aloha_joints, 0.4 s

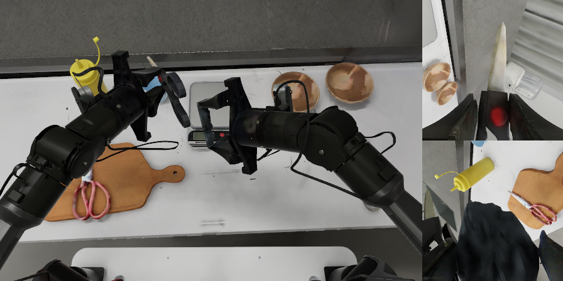R joints 39 76 -77 22 47 93, 258 3 319, 37 70 -61, -71 -21 -67, 74. L joints -28 69 -66 -2 25 -110, 337 98 344, 79 -45 -43, 52 11 85, 27. Camera -3 -4 863, 39 1 -92, -1 -100 -1
[-0.496, 1.196, -1.147, -0.035, 0.443, -1.918, 0.28, 0.684, 1.329, -1.350, 0.389, 0.824, 1.624, 0.74]

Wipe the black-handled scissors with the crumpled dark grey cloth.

[-0.479, 1.189, -1.138, -0.090, 0.442, -1.858, 0.00, 0.679, 1.298, -1.103, 0.367, 0.652, 1.264, 0.33]
